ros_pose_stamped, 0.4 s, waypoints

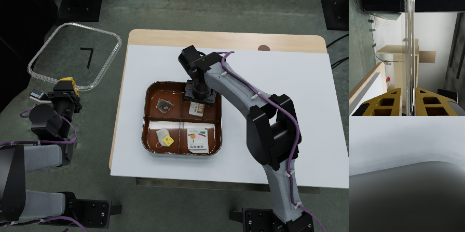R 391 -61 16, 5 -1 -100, -19 -98 0, 48. L 382 352 135, 99 6 -13, 13 2 99, 8. Camera 40 9 800, 35 2 -94, 5 -100 0
right_pose: {position: {x: 0.3915, y: -0.0606, z: 0.0165}, orientation: {x: 0.995, y: -0.093, z: 0.023, w: 0.003}}
right_gripper: {position: 0.0481}
left_pose: {position: {x: 0.3820, y: 0.3525, z: 0.1346}, orientation: {x: 0.511, y: 0.550, z: 0.479, w: 0.455}}
left_gripper: {position: 0.0080}

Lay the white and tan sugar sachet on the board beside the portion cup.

right_pose: {position: {x: 0.3857, y: -0.0649, z: 0.0576}, orientation: {x: 0.994, y: -0.093, z: 0.050, w: -0.017}}
right_gripper: {position: 0.0372}
left_gripper: {position: 0.0000}
